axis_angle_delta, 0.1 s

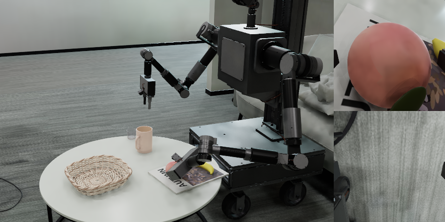R 403 -416 120, 4 0 -100, 1 -100 0, 82. L 489 261 66, 8 -84 -53, -85 -33 40, 82. Camera 1035 1678 878, -32 -88 -34, -94 34 0

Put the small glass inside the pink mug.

right position: 0.0 0.0 0.0; rotation: 0.53 -0.31 0.79 0.1; gripper: 8.1
left position: 0.8 0.8 3.7; rotation: 0.89 -0.44 -0.14 1.1
